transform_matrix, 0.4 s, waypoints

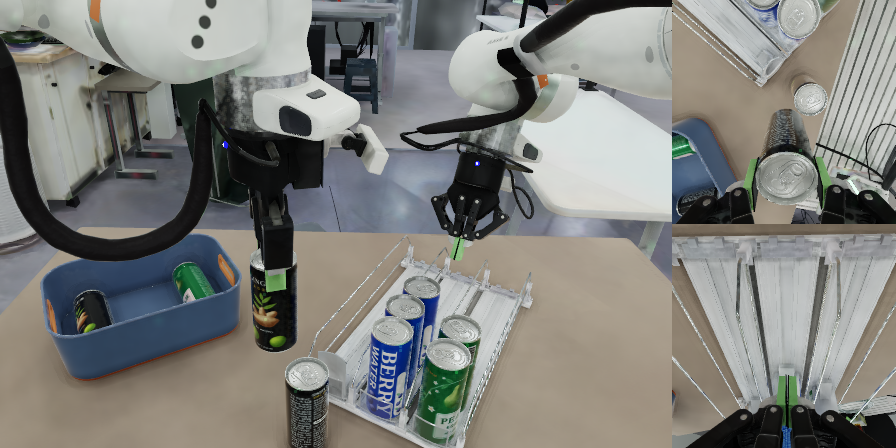R 555 -204 115, -37 22 -90, -52 -86 0, 0. L 311 71 243, 0 0 -100, -97 -24 0, 53. Camera -153 9 562, 87 -1 -49, 0 -100 3
right matrix: 0.775 -0.516 -0.365 0.555 -0.467 -0.857 0.219 -0.204 -0.426 0.001 -0.905 0.115; gripper: 0.000
left matrix: 0.243 -0.970 0.000 0.311 -0.970 -0.243 -0.002 0.071 0.002 0.000 -1.000 0.243; gripper: 0.053

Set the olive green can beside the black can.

left matrix: 0.244 -0.970 0.002 0.282 -0.970 -0.244 -0.005 0.113 0.005 0.000 -1.000 0.210; gripper: 0.025
